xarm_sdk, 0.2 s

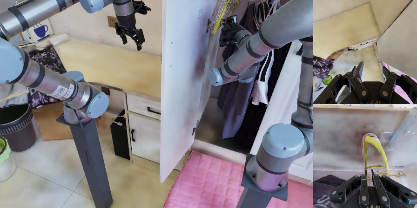R 553 -105 481, 80 60 2, -4 1 100, 17. L 204 229 446, 17 -5 -98, -31 -95 0, 88. Camera -686 -273 974, 70 30 -65, 40 -92 0
right.set_servo_cartesian([552.9, -104.5, 481.2, 88.7, 1.8, 126.8])
right.set_gripper_position(168)
left.set_servo_cartesian([203.6, 228.8, 445.5, -179.8, -10.3, -18.0])
left.set_gripper_position(850)

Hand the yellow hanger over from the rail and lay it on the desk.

right.set_servo_cartesian([555.4, -103.6, 481.2, 88.7, 1.8, 126.8])
right.set_gripper_position(4)
left.set_servo_cartesian([203.6, 228.9, 445.4, -179.9, -10.3, -18.1])
